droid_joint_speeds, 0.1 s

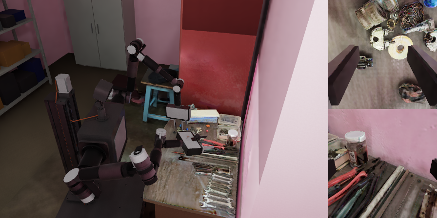R joints 26 80 -13 -106 30 63 99, 656 -15 147, 88 41 -22, 42 -91 0, 82. L joints -79 91 79 -113 2 -52 92, 483 235 42, 7 -1 -100, 97 -23 7, 39. Torso joints 227. Base. Camera 531 -1170 1146, -9 82 -56, 99 10 0

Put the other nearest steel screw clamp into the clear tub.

[0.00, 0.00, 0.00, 0.00, 0.00, 0.00, 0.00, 0.00, 0.04, 0.00, 0.00, -0.09, 0.00, 0.15, 0.00, 0.50, 0.000, 0.000, 0.000, 0.00]
